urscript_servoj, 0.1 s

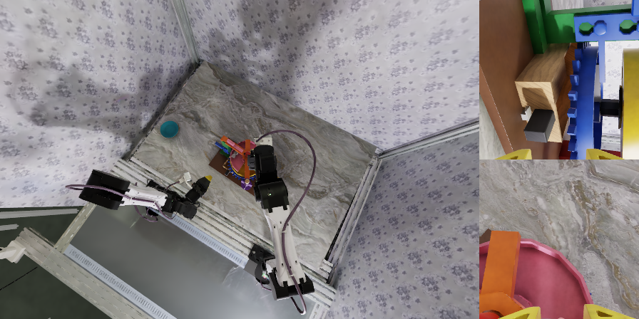R joints 40 98 99 -47 6 5, 370 -16 264, 60 36 -72, 52 -85 1, 19. L joints -80 72 4 33 -65 -117, 189 132 77, 96 -16 -24, 22 -13 97, 24. Camera 168 -44 942, 20 11 -97, 50 -87 0
servoj([0.6924, 1.7101, 1.7293, -0.8199, 0.1043, 0.0945]) # right
rq_move(204) # right
servoj([-1.4024, 1.2622, 0.0708, 0.5829, -1.1289, -2.0371]) # left
rq_move(190) # left

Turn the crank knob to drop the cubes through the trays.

servoj([0.7042, 1.6607, 1.6734, -0.8077, 0.1100, 0.1062]) # right
rq_move(210) # right
rq_move(192) # left
